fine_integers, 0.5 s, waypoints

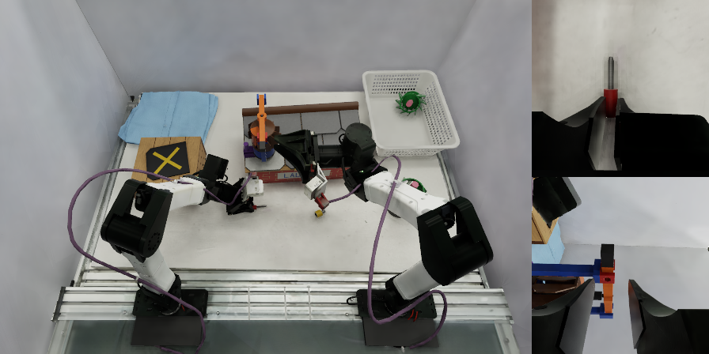R 323 4 296, -2 100 1, -3 -2 100, 36. L 288 93 21, 8 -77 -64, -100 -9 -1, 13. Camera -157 10 958, 51 3 -86, 1 -100 -4
32314,386,29580,-530,22007,22342,3618,28773,9273,2112,17859,-16366,8533,1335

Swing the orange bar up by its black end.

32219,624,29015,-416,22437,22379,3556,28659,9365,1923,17986,-16323,8348,0
